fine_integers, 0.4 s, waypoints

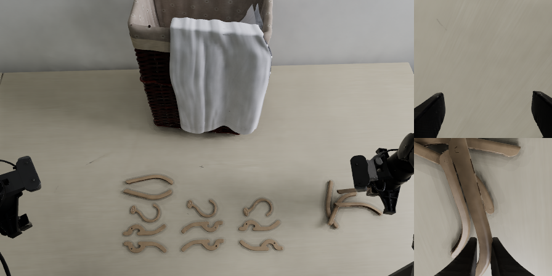R 277 -432 64, -1 0 -100, 99 -15 -1, 12. L 205 427 124, 2 2 -100, -84 -54 -2, 80. Camera -2 3 855, 48 -1 -88, 0 -100 1
27733,-43218,6367,-23804,-20492,111,1183,20465,42691,12363,-27378,14964,-117,7951

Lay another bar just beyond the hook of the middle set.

28652,-27502,6399,-23225,-20968,463,0,20456,42690,12378,-27375,14941,-127,8018
